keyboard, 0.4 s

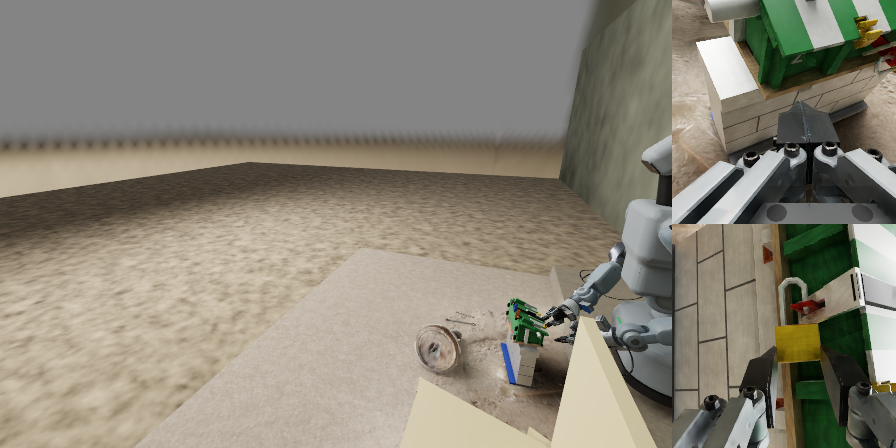R 1053 979 1518, -88 42 -23, -46 -87 19, 29. L 1020 953 1353, -49 56 67, 70 -21 68, 0. Camera 1219, 0 28 96, 100 0 0

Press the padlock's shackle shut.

R> x29 L> d5 f21 w45 k3 q6 l7
